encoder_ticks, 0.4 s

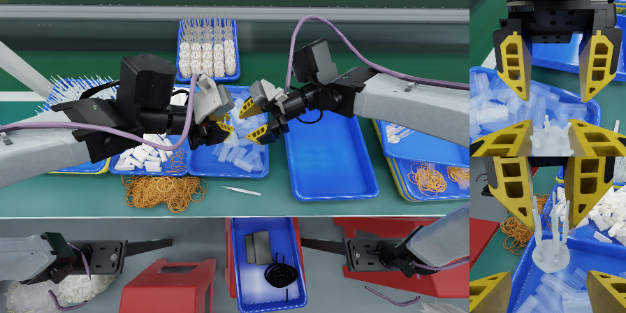R joints 34 111 81 -22 -59 -47, 296 -26 175, -23 89 -40, 97 24 -1, 55. L joints -45 95 67 -7 24 15, 287 22 198, 25 -82 -52, -96 -29 0, 27. Camera 58 10 576, 37 -1 -93, -1 -100 1
2438,3315,2969,1803,1371,1511,55,1541,3124,2806,1970,2325,2224,27

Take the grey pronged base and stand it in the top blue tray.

2438,3321,2970,1798,1363,1509,55,1539,3131,2803,1979,2343,2226,21
